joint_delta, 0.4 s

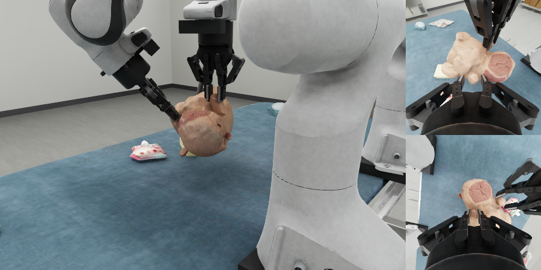R joints 59 -6 -11 -142 -2 136 -101, 306 96 208, 0 -1 -100, 96 27 0, 19. L joints -10 6 13 -137 -37 111 105, 396 149 161, -34 -56 -75, -84 54 -2, 43. Camera -160 654 346, 64 -71 -31, -74 -67 0

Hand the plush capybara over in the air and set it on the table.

R498500501500500499499481 L499502499499499505501457
